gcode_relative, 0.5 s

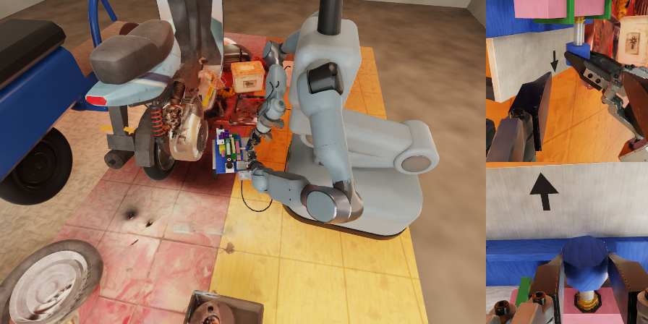R 265 -24 155, 42 11 -90, -33 94 -4, 29. L 238 76 211, 38 -80 -47, 16 -44 88, 48. Camera 63 880 1126, 16 -63 -76, -97 -25 0

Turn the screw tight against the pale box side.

T1 G91 G1 X-0.2 Y0.7 Z3.7 A0.0 B0.0 C0.0 S26.6
T2 G91 G1 X0.0 Y0.0 Z0.0 A0.0 B0.0 C0.0 S48.6
